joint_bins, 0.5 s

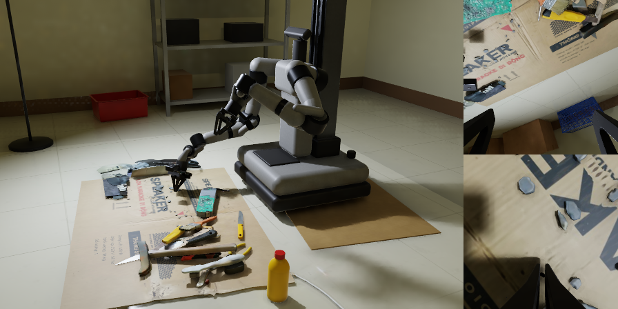R joints -1 8 -8 -84 -35 37 -50, 523 -145 24, 36 34 -87, 71 -71 2, 4. L joints -20 54 -5 -142 -42 -81 -92, 408 147 377, 57 -2 -82, 44 85 29, 89. Camera 925 1694 879, -33 -88 -34, -94 35 0

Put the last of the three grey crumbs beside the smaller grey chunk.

128 131 132 130 129 123 126 0 128 128 128 128 128 128 128 252
